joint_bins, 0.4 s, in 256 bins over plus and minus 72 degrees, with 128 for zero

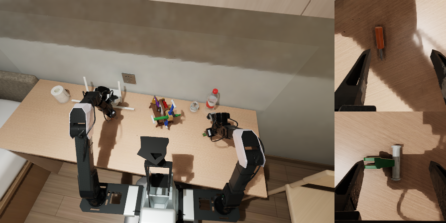R joints 6 102 -52 5 4 -13, 375 -284 54, 48 12 -87, 32 -95 4, 73. L joints 3 123 -103 51 -7 36, 434 328 73, 20 -12 -97, -57 -82 -1, 68. Camera -130 -29 989, 56 2 -83, 5 -100 2

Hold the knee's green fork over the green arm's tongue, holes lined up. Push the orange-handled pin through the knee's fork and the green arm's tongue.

128 128 128 128 128 128 200 132 131 127 129 129 129 188
